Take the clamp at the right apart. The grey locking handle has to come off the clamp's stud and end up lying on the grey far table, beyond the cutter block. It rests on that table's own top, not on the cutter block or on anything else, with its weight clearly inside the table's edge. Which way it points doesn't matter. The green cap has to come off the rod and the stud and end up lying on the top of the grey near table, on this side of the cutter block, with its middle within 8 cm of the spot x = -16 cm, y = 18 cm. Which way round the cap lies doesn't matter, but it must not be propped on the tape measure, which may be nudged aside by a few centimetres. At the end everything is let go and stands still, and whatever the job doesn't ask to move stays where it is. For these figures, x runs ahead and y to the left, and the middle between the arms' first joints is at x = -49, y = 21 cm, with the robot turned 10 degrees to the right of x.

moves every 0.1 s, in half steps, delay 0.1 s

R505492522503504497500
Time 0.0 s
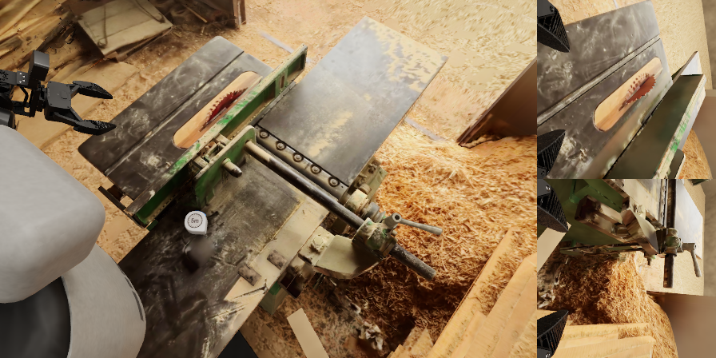C563 R540686226538558572588502452092e434667183 L401687395576560524528502404092e338666299

R509486546505508497500
R515472587509512492500
R523464611512516489500e504516527
R523456631516516487500e512518530
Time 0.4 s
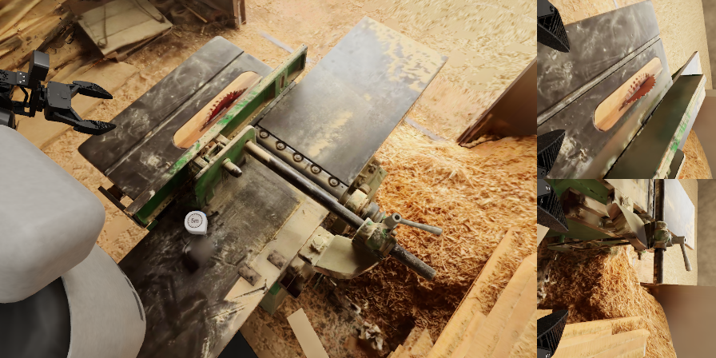C563 R544683237547553570583501444092e434670188 L401687395576560524528502404092e338666299

R519460633514514488500
R521458640516516487500
R523458644516516487500
R519466646513522490491e530524558
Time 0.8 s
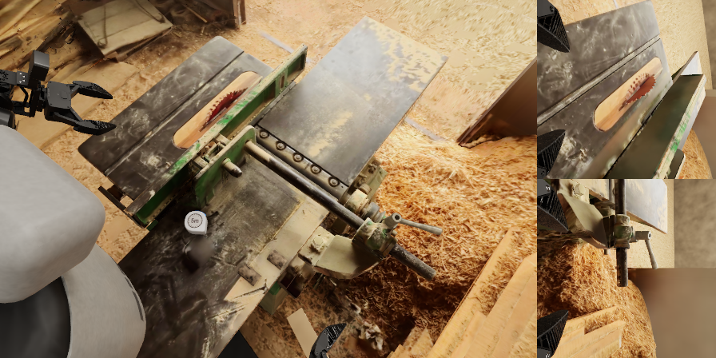C563 R550675265563541566573499431092e438675200 L401687395576560524528502404092e338666299

R520472644509528492491e543524558
R516478649508530493482
R518484650508532493486
R513492644507530495481
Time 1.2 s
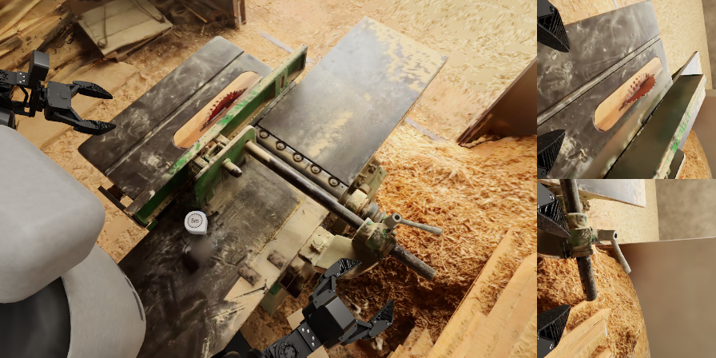C563 R556672287579535550554498416079e445679211 L401687395576560524528502404092e338666299

R513494634505528497487
R511496598503520497488
R507496567503510497494
R503496531501506498500
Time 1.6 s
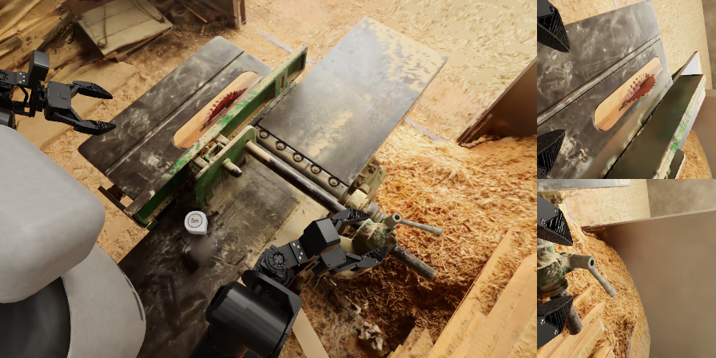C563 R559671309588532535537500407062e456681225 L401687395576560524528502404092e338666299

R499498514
R500498503
hold
hold
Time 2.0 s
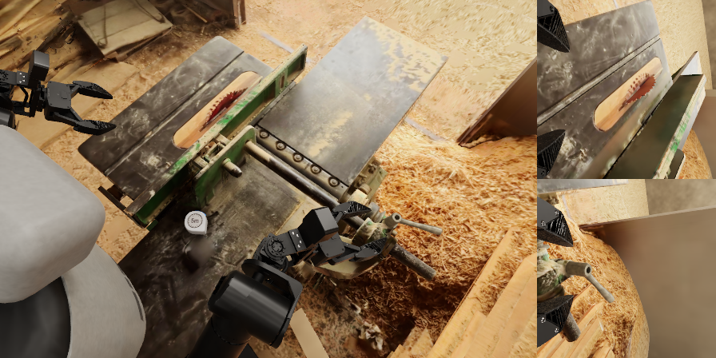C563 R559671311589531534535500406061e458680227 L401687395576560524528502404092e338666299

hold
R513506506500500500495
R524514512500500500495
R539522516500500500489e545496492
R549526519500500500492e557494487
R548524513498500499490
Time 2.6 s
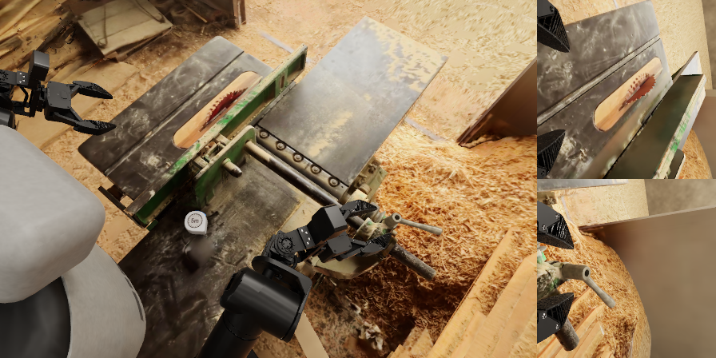C563 R564675314589531534536501407053e463680227 L401687395576560524528502404092e338666299

R538520513498500499493
R525514510498500499494
R518506507e539492483
R510502503e543492475
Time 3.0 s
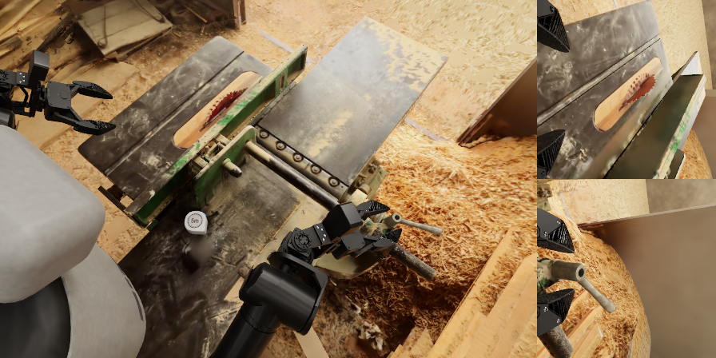C563 R571679317589531534536500407045e469679227 L401687395576560524528502404092e338666299

R507500501
R500500503500500500494
R502498501500500500494e511498493
R502498501500500500488e511498493
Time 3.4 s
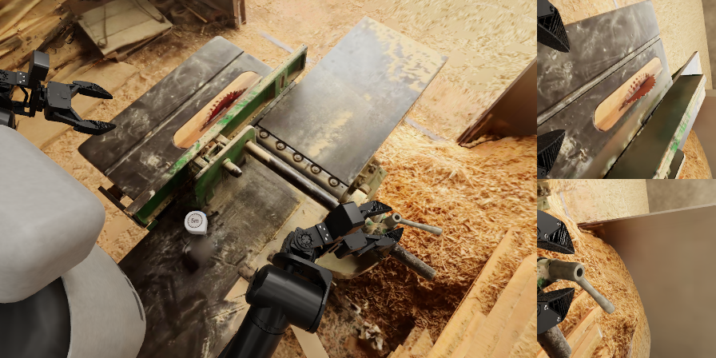C563 R572679317589531534536500407040e474678224 L401687395576560524528502404092e338666299

R503498500501500498488
R500498500500500500488
R500502500500500500488
R500500500500500500488
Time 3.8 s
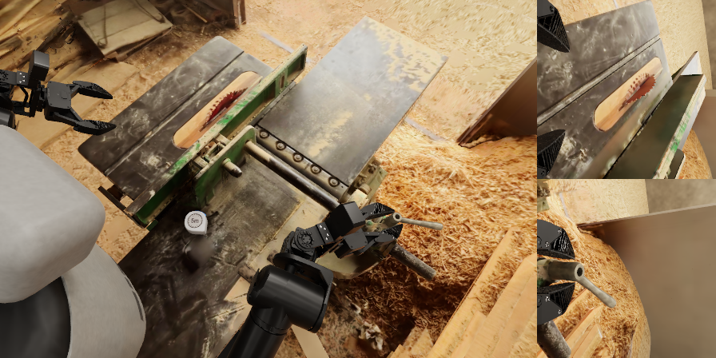C563 R572679317589531534536500407028e475678223 L401687395576560524528502404092e338666299

R501498498500500500488
R501498498500500500494
R501498498500500500494
R501498498498500499494
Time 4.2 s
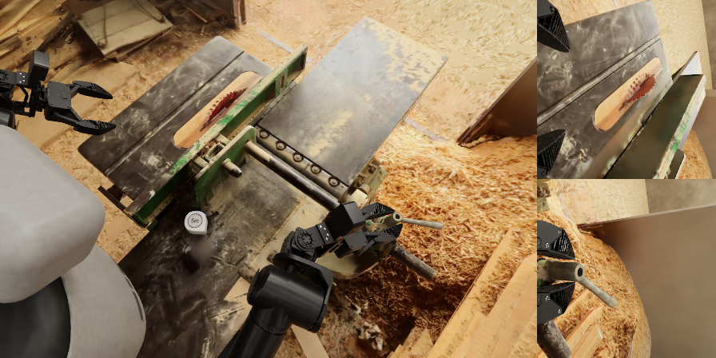C563 R572679317589531534536500407028e475678223 L401687395576560524528502404092e338666299

R501498498498500499504
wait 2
R501496498498500496500
R500494500493500492500
R500490500493500492500
R500488500495502493500e534490484
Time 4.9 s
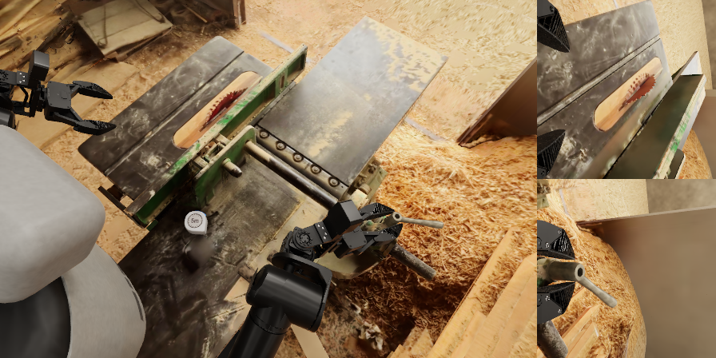C563 R572678317589529534536496407028e476677222 L401687395576560524528502404092e338666299

R501478498e538488485
R503472500
R503464500
R501460498
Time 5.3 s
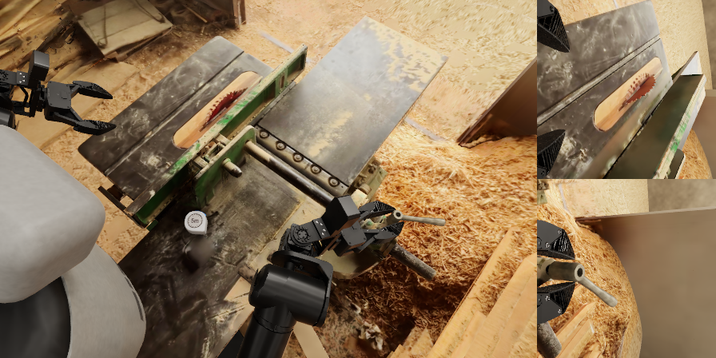C563 R572675317590529532536493407028e481676221 L401687395576560524528502404092e338666299

R500456500e524490502
R500456503e529488503
R503470503
R503484503
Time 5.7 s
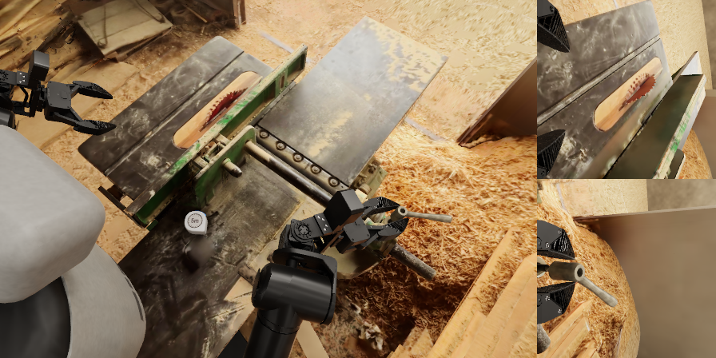C563 R572669317590528532535493407028e485674222 L401687395576560524528502404092e338666299

R502494501
R500496500
hold
hold
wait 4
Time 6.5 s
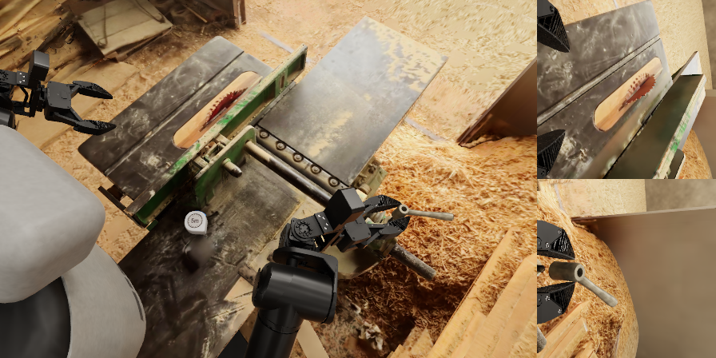C563 R572667317590528532535494407028e486674222 L401687395576560524528502404092e338666299

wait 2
R493500525497486507500
R484500549493472515500
R483488569493464518500
R483486579492458519500
R482494583491456524500
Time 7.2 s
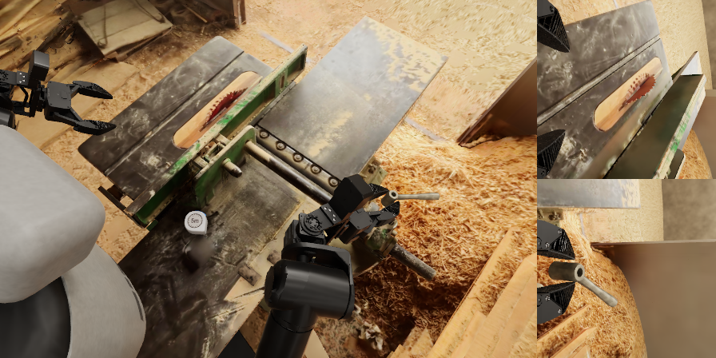C563 R567670328577541549556494417028e492670226 L401687395576560524528502404092e338666299

R484498580491458524500
R480516592485458516500e573434543
R477532599477460507500e571424549
R470558604472462500500
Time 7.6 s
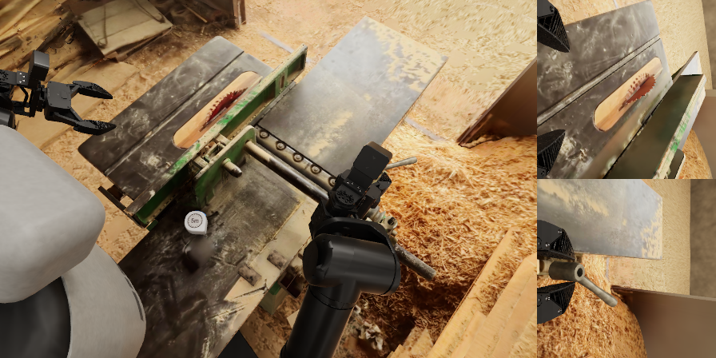C563 R562673346552556565579497439028e504660235 L401687395576560524528502404092e338666299

R470568604471464495500
R468574597471466495500
R470572591473466496500
R483566563483480496500
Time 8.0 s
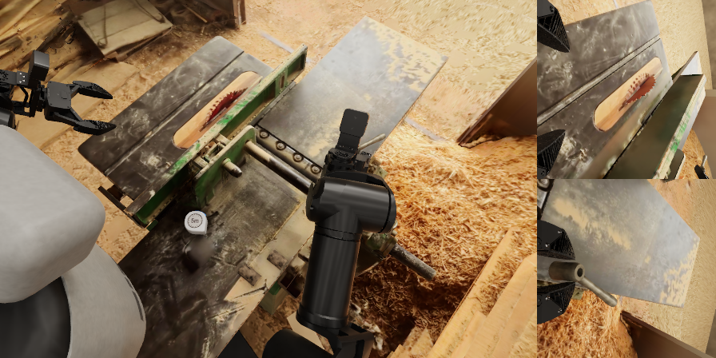C563 R555688367535568564592486464028e511647249 L401687395576560524528502404092e338666299

R493564538490492497500
R495566522494498501500
R496556515
R498540506
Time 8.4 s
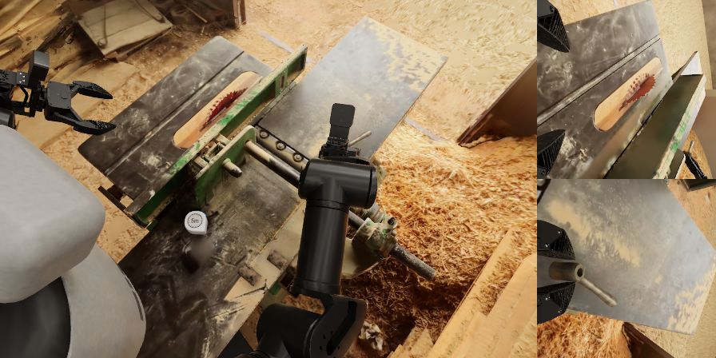C563 R553701375532572562594483471028e509642258 L401687395576560524528502404092e338666299

R496536499
R498518499
R497506500
hold
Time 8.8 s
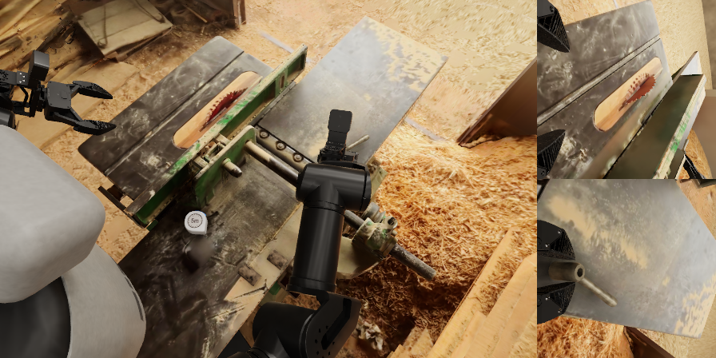C563 R553706375532572561594483470028e508643259 L401687395576560524528502404092e338666299

hold
R499498502500498500529
R499498502500498500529
R500498500500500500522
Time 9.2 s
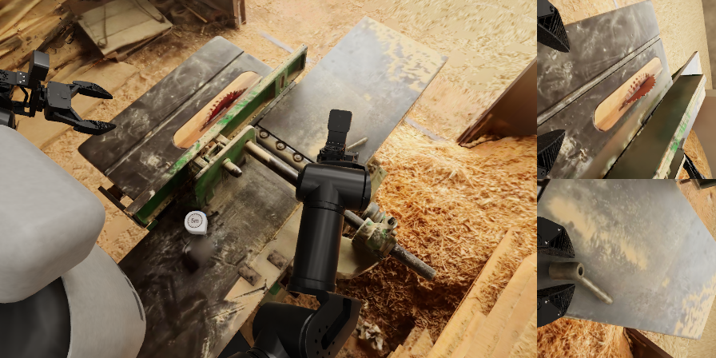C563 R553706376532572562594483471040e508643259 L401687395576560524528502404092e338666299

R501498498500500500508
hold
hold
hold
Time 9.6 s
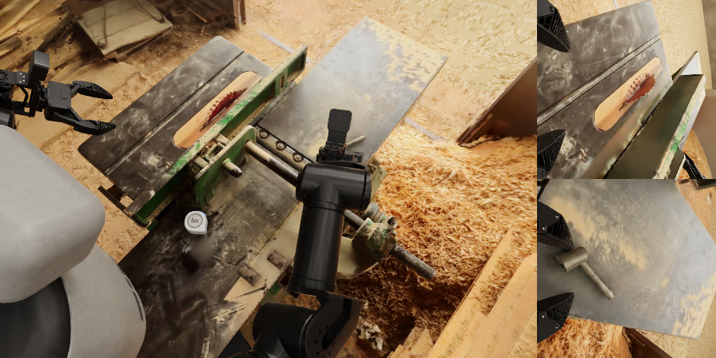C563 R553705376532572562594483471055e508643258 L401687395576560524528502404092e338666299

hold
R498478493
R496456486
R498418478
R498396468
R510390446506508502500
